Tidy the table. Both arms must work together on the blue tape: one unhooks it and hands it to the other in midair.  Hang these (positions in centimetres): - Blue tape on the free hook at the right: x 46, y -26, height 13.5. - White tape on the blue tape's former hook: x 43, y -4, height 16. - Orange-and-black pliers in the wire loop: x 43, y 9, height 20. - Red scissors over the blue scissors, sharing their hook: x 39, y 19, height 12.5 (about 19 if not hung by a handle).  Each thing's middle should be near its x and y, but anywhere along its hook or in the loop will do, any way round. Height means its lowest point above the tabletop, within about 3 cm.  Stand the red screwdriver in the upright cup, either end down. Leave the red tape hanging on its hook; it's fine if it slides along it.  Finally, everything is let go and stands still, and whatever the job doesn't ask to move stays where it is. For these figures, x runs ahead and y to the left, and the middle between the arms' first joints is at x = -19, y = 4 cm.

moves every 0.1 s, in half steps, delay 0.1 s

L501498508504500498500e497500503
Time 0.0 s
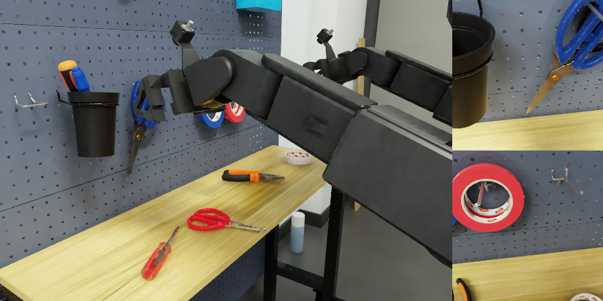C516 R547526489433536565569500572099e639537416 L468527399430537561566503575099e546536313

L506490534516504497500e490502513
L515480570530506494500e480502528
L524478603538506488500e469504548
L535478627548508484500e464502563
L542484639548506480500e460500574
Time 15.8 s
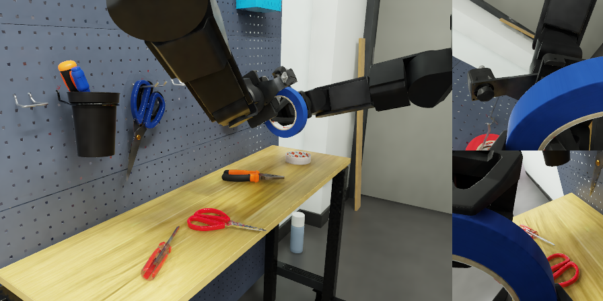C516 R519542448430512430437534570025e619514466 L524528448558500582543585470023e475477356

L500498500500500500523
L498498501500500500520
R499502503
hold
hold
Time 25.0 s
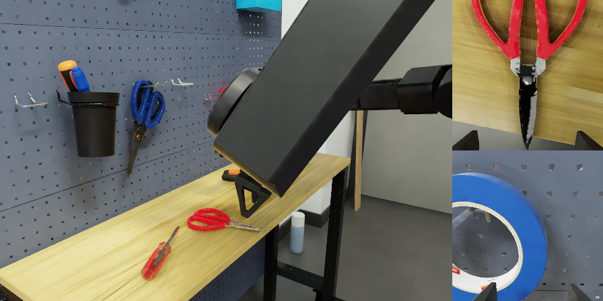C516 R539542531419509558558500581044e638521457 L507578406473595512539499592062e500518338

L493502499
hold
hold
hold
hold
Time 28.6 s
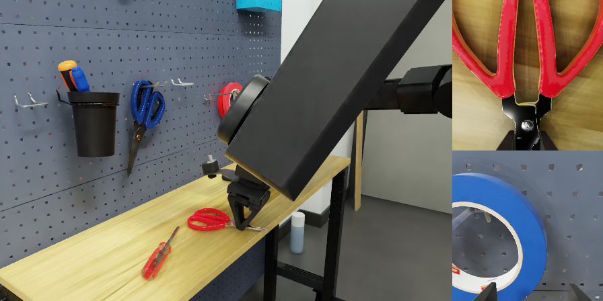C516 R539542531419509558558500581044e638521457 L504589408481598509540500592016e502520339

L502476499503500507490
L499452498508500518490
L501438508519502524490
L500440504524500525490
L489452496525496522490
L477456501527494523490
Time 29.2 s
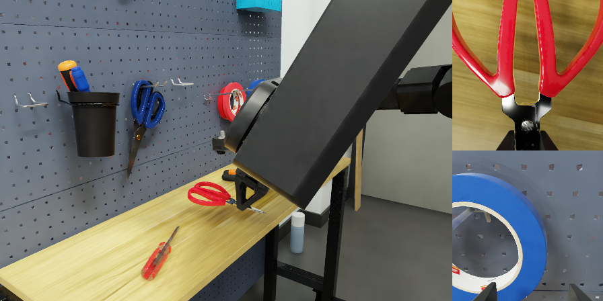C516 R539542531419509558558500581044e638521457 L503577410460589522539494592016e505522335

L471458504527492523490
L475460502525492524490
L476458504525492524490
L479458507527494523490e552528465
L478458509527492523490e558528467
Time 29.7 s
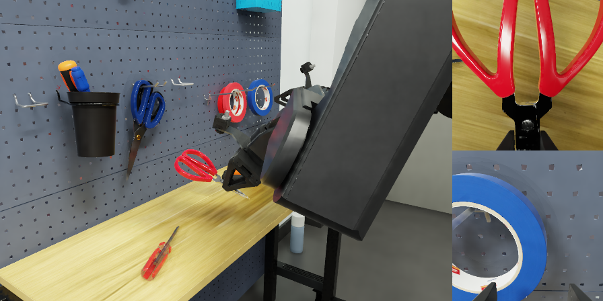C516 R539542531419509558558500581044e638521457 L494565411438568539538482591016e514527326

L486466508528490519490
L484462513528494520490
L477458508527492523490
L476458506527492523490
L480460509527492521490
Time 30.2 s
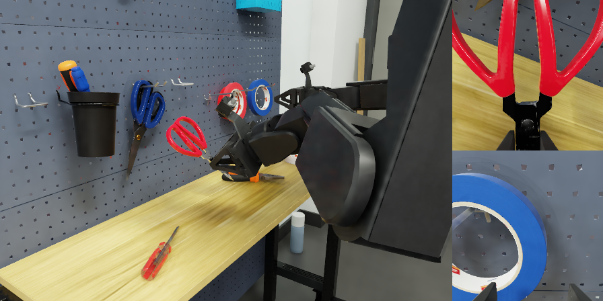C516 R539542531419509558558500581044e638521457 L489555415423540550538467586016e525532320

L476464506525490522490
L475468507525492522490
L476472504525492522490
L475472502523490523490
L468480512520492517490
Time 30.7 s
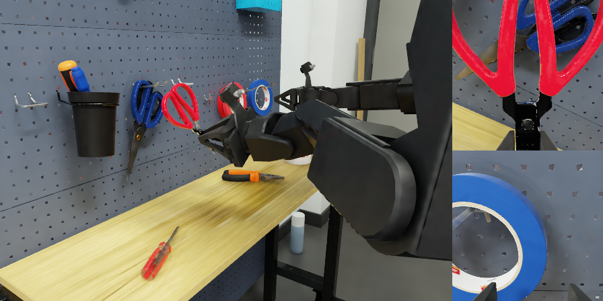C516 R539542531419509558558500581044e638521457 L483543417414507551543456579016e531534320

L460482519518494516490
L458492518508494509490
L461494521
L473496518
L478498514
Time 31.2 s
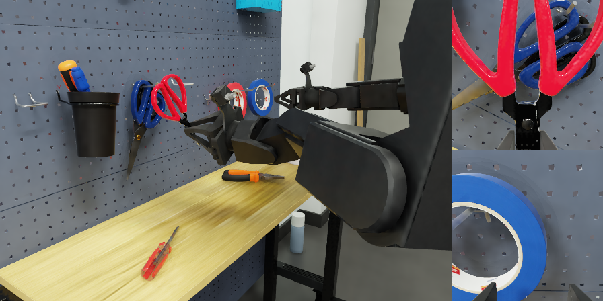C516 R539542531419509558558500581044e638521457 L476541421413497549544453576016e530534324

L481498512
L481494512
L482496514
L481496512
L483496512
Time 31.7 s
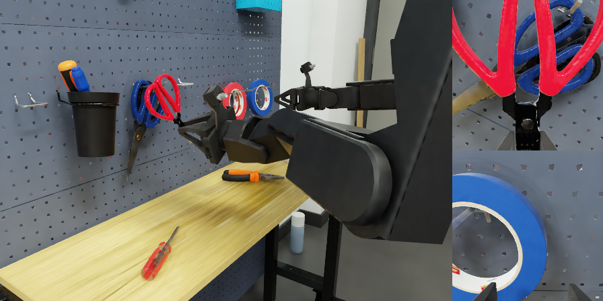C516 R539542531419509558558500581044e638521457 L473542423413497549544453576016e528534326

L488494507
L493494505
L495496504
L495494504
L495496504
L494494502
L494494502
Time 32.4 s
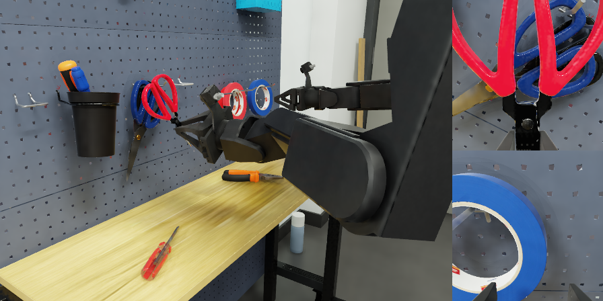C516 R539542531419509558558500581044e638521457 L472541424413497548544453576016e528534327

L496496502
hold
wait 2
L492500508498502501490
L487502514
L476502521499502503490
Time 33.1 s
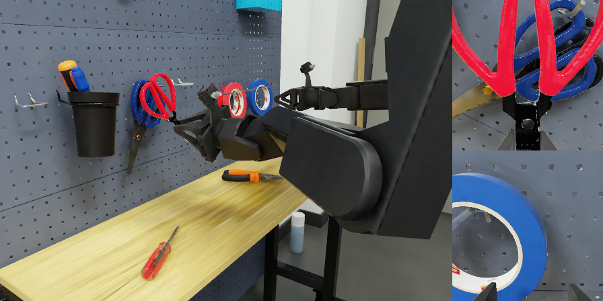C516 R539542531419509558558500581044e638521457 L470541425413497549544453576016e526533329

L473506524
L472514521
L474516516
L483514507
L488514507
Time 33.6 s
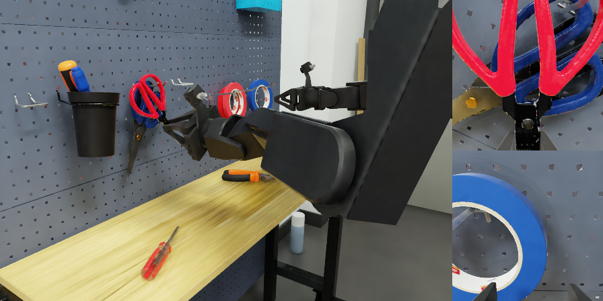C516 R539542531419509558558500581044e638521457 L464543430413497550545453576016e522532334

L491510510
L489510511
L492506506
L497510503
L504512505
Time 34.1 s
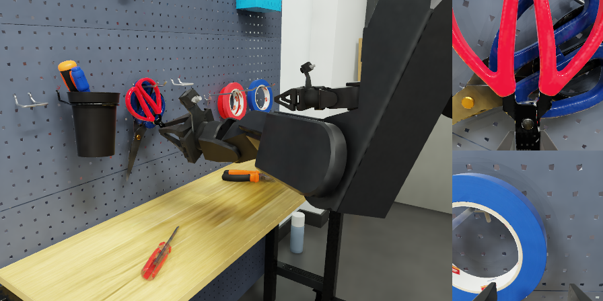C516 R539542531419509558558500581044e638521457 L462544432413497550545453576016e522531336

L508514508
L505510507
L503510503
L502508499
L502508499
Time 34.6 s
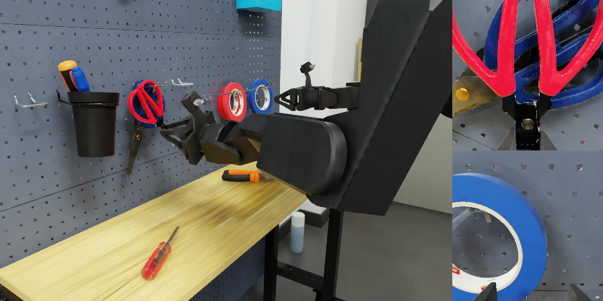C516 R539542531419509558558500581044e638521457 L463545434413497549545453576016e522531338

L502506499
L502506499
L502506499
L502506499
L501506497
L501504497
L501504497
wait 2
R511510491495500493540 L499502498498500501535
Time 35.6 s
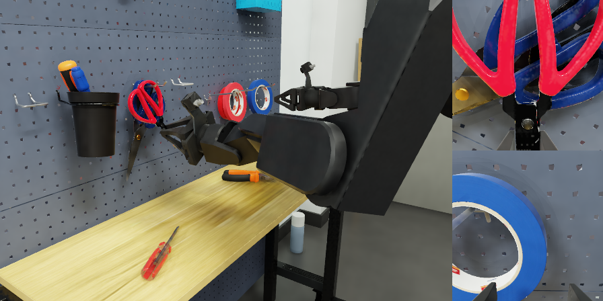C516 R539542531419509558558500581044e639521456 L463545434413496550545453576016e522531338

R523520482489500485540 L499500498499500503535
R539528468487500480540 L501498497501502502529
R548538460483498475522 L504498498500502500508
R531522471490498487509 L504494498
R528516475492500486500 L530496485
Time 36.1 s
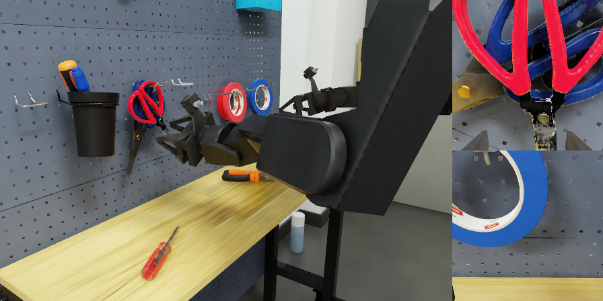C516 R547550525423531556558500581099e645521454 L463546434413497550545453576049e523532337

R538528466483500477500 L557494471
R531518471490498487500 L551500478
R534524472492498486500 L542496486
R539530468484500478500 L535484489
R532522473489500485500 L529480496504502505500
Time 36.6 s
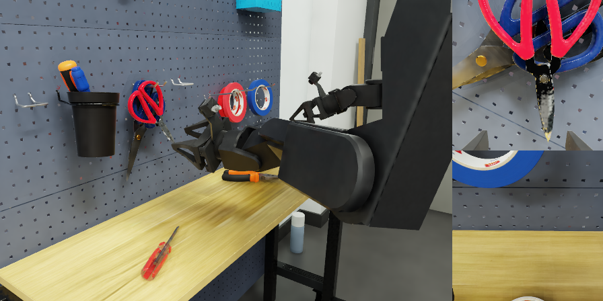C516 R555558519431552550559500581099e652521451 L473546429413498549544453576049e528534332

R531522471489498485500 L519496498
R540532466483498477500 L506496499
R531522476491498484500 L503492501
R531526471488498483500 L503492501
R538536462482500477500 L503492501
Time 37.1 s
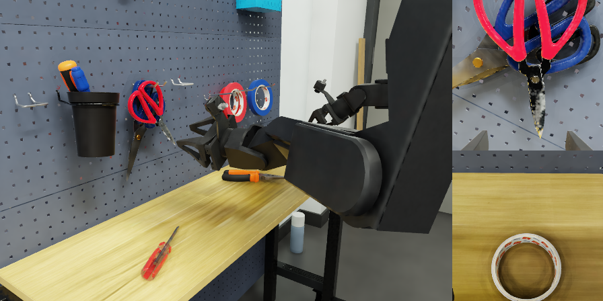C516 R564564513441568543559500581099e657520450 L474546428413497550545453576049e529534332

R529526470489498485500 L503494501
R524530470488498481500 L502496499
R525536467483498475500
R512522477490496487500
R492520497490498487500
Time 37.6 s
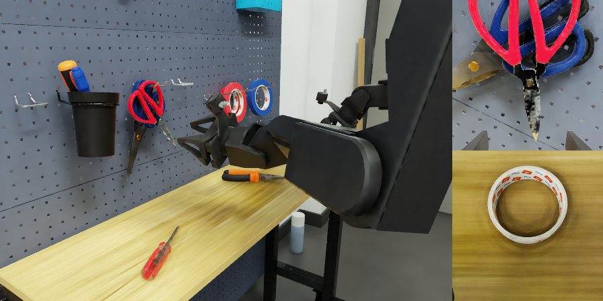C516 R571572507453582534559499581099e657519451 L475545429413496550545453576049e529534332

R485528506485500480500
R473522514487500484500
R472518510492500491500
R474522500491500493500
R475524491491498493500
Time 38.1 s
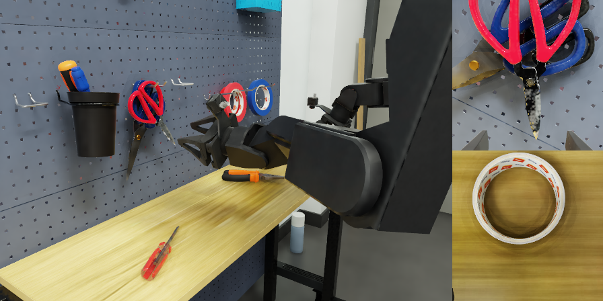C516 R570576511466590527559498581099e651518456 L475546429413497550545453576049e529534331

R469516494494498496500
R472514495494498496500
R472516495492498497500
R473514494494500496500
R478512490
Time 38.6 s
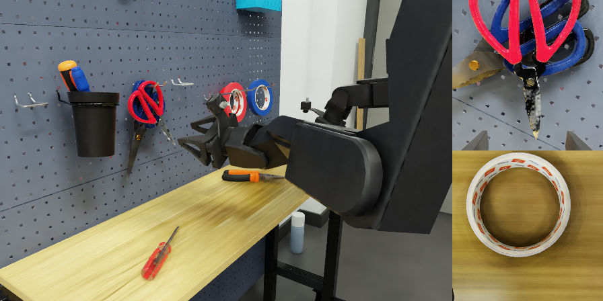C516 R567578513470592524559499581099e647517459 L475546429413497550545453576049e529534331

R478510485
R484508487
R482506488
R482506488
R482506488
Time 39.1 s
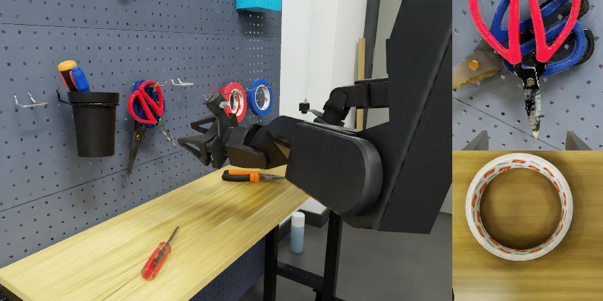C516 R566578512470593523559499581099e645518459 L475546429413497550545453576049e529534331

R486504488
R493502494
hold
hold
R483512512497500499500
R470524522497500497500
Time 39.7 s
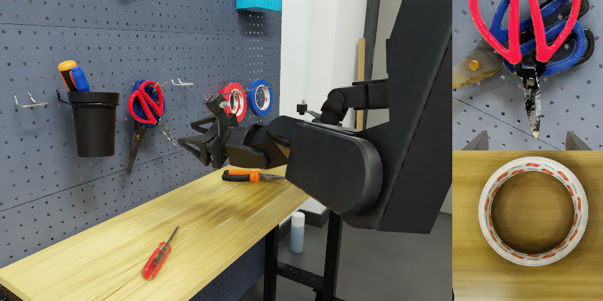C516 R564580511470593522558500581099e642518460 L475546429413497550545453576049e529534331

R476518519
R484522513496500495500
R490528513497500493500
R485524515
R484518509497500499500
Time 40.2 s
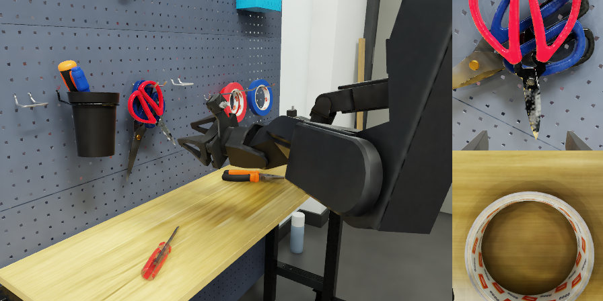C516 R558584516472594520558499581099e633517463 L475546429413497550545453576049e529534331

R495514504
R498512505497502497500
R493512505
R490510507499500498500
R492512506
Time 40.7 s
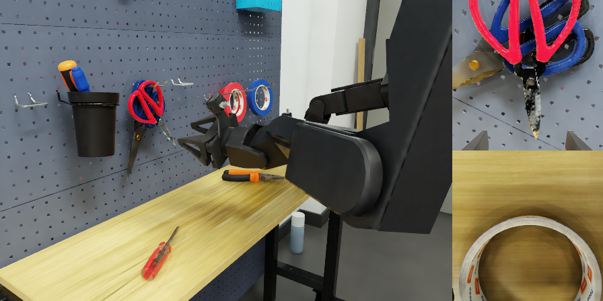C516 R556587518474595519558500581099e628516465 L475546429413497550545453576049e529534331

R493512505498500496500
R497508503
R498504501
hold
hold
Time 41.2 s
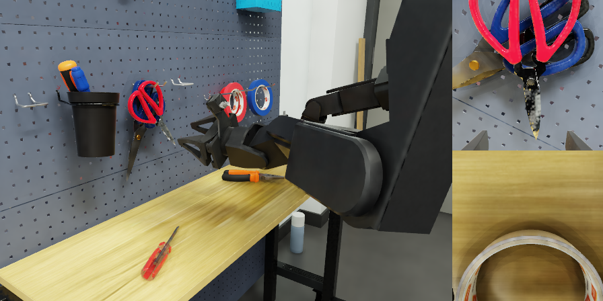C516 R555588519475595518559499581099e625515466 L475546429413497550545453576049e529534331

hold
hold
R500502500498500501460
R500502500498500501460
R500500500500500500460
R498498501500500500460
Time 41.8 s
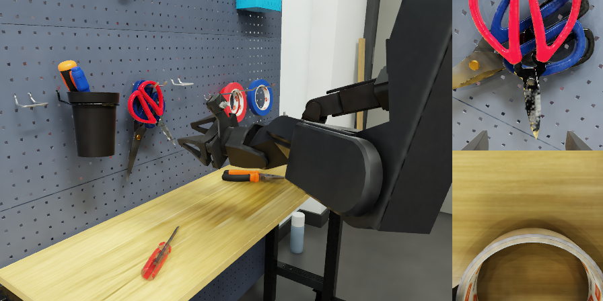C516 R555589519476595518558500581079e625515466 L475546429413497550545453576049e529534331

R497498499500500500460
R497498499501500502460
R509476490507500510490
R524454481512500517490
R521440463517498525490
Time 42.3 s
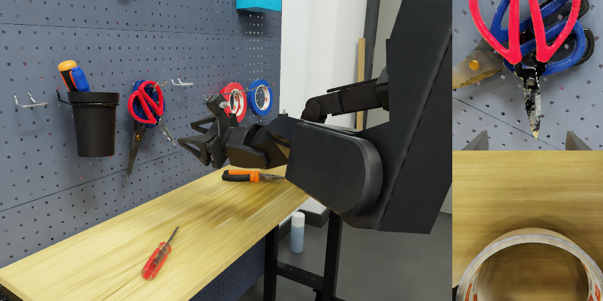C516 R553585515469593520558501582079e629517463 L475546429413497550545453576049e529534331

R518432466525502528490
R484426457527498532490
R465428448525496533490
R458436444523500534490
R456442432521498534490
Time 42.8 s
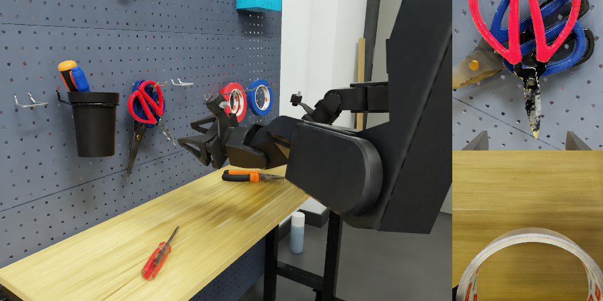C516 R549569506447575540559498581079e643524451 L475546429413497550545453576049e529534331

R457448425521498534490
R463446435522500532490
R460448432520498531490
R460446432520498533490
R457450429518498532490
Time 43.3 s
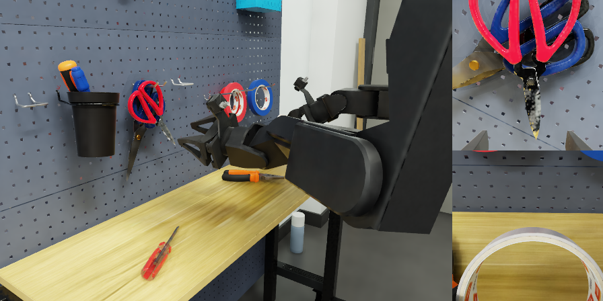C516 R537555492428545553559498581079e642530438 L475546429413497550545453576049e529534331

R457456431519498529490
R452456440520498531490
R450458445518500532490
R445462452519500529490
R439468454518498527490
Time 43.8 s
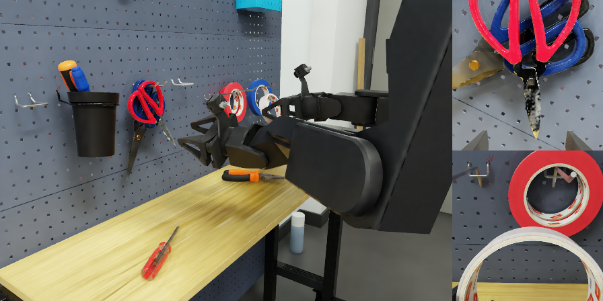C516 R523540478419509558558499581079e635535428 L475546429413497550545453576049e529534331

R440476467517500523490
R439470480517500523490
R453482487511500515490
R453502507505500507490
R447508525504500505490
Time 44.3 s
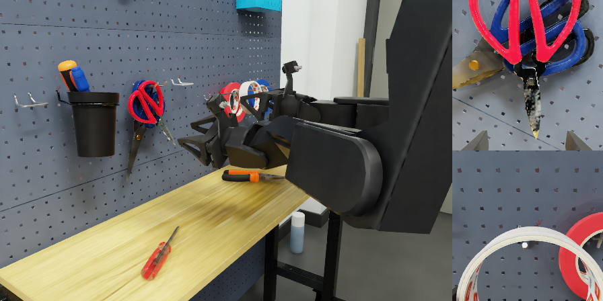C516 R510533473420486558558500581079e622536425 L475546429413497550545453576049e529534331

R453506527
R463512525
R473522523
R474526526
R479516522
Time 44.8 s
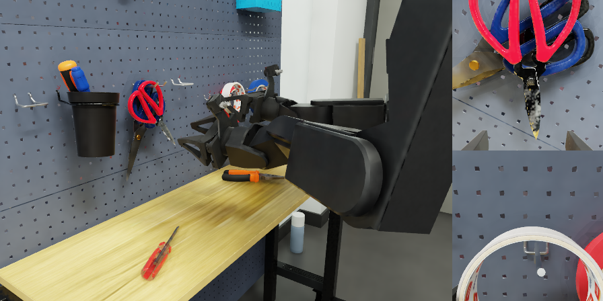C516 R499535478419484557558499582079e612535429 L475546429413497550545453576049e529534331

R485514520
R492512517
R497514514
R499514513
R498518512e494494518
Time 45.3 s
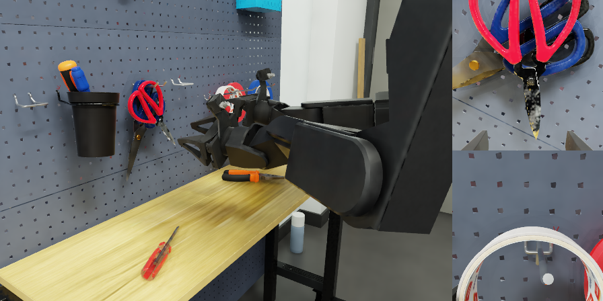C516 R496537480419485557558499582079e608533431 L475546429413497550545453576049e529534331

R497516512e493492518
R494516507
R504514515
R508512514
R509510511
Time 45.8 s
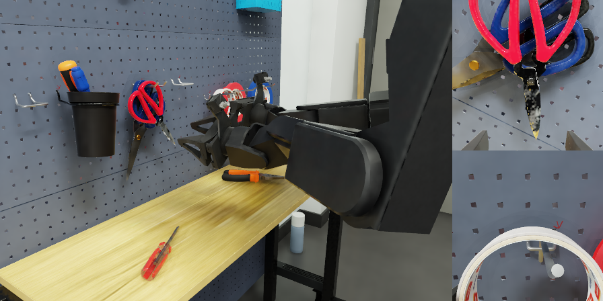C516 R494538480420484557558500582079e606532433 L475546429413497550545453576050e529534331

R509510511
R509510511
R509510511
R509510511
R508510509
R508508508
R506508504
R503506503
R503506503
